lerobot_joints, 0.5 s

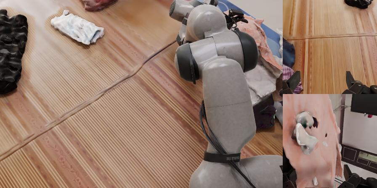R joints -26 58 -15 -72 -60 112 21, 477 -899 86, -49 -76 -42, -5 -46 89, 89. L joints 7 -64 4 -163 -2 127 10, 346 342 346, 46 0 -89, -1 -100 0, 89. Camera -33 40 1059, 44 -33 -84, -60 -80 0
{"right_j1.pos": -25.7, "right_j2.pos": 58.3, "right_j3.pos": -14.5, "right_j4.pos": -72.1, "right_j5.pos": -59.9, "right_j6.pos": 112.5, "right_j7.pos": 20.5, "right_grip.pos": 99, "left_j1.pos": 7.5, "left_j2.pos": -63.5, "left_j3.pos": 3.8, "left_j4.pos": -163.3, "left_j5.pos": -1.8, "left_j6.pos": 127.0, "left_j7.pos": 10.4, "left_grip.pos": 100}

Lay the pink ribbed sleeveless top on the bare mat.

{"right_j1.pos": -25.5, "right_j2.pos": 58.1, "right_j3.pos": -14.5, "right_j4.pos": -72.6, "right_j5.pos": -59.9, "right_j6.pos": 112.2, "right_j7.pos": 20.7, "right_grip.pos": 72, "left_j1.pos": 7.5, "left_j2.pos": -63.5, "left_j3.pos": 3.8, "left_j4.pos": -163.3, "left_j5.pos": -1.8, "left_j6.pos": 127.0, "left_j7.pos": 10.4, "left_grip.pos": 100}
